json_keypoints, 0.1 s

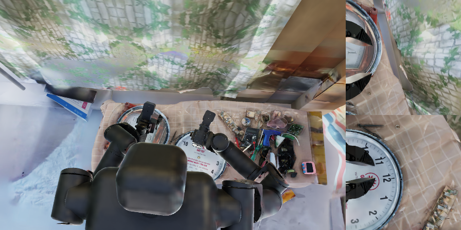R 323 -174 78, 13 -4 -99, -35 -94 -1, 24. L 421 65 157, 63 -15 -76, -26 -96 -3, 56. Camera 2 -45 1420, 32 1 -95, 6 -100 1
{"right": {"points": [307.3, -168.7, 196.5, 330.9, -153.3, 77.8, 315.3, -194.6, 77.5]}, "left": {"points": [344.6, 83.0, 247.9, 410.7, 28.2, 155.8, 430.8, 101.7, 158.0]}}

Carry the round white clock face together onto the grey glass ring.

{"right": {"points": [293.5, -181.8, 196.8, 317.5, -165.7, 78.1, 301.4, -208.0, 77.8]}, "left": {"points": [335.1, 68.0, 247.1, 396.9, 17.3, 151.5, 415.7, 82.0, 153.1]}}
